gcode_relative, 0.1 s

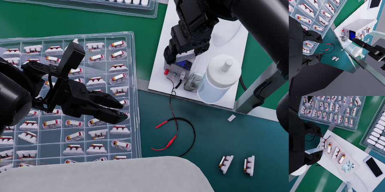R 519 -81 154, 7 -2 -100, 47 -88 5, 61. L 336 66 148, 5 -80 -60, -71 -45 54, 41. Camera 150 -26 891, 31 5 -95, 16 -99 0

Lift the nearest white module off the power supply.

T1 G91 G1 X1.7 Y1.2 Z10.7 A0.0 B0.0 C0.0 S50.5
T2 G91 G1 X0.0 Y0.0 Z0.0 A0.0 B0.0 C0.0 S41.6
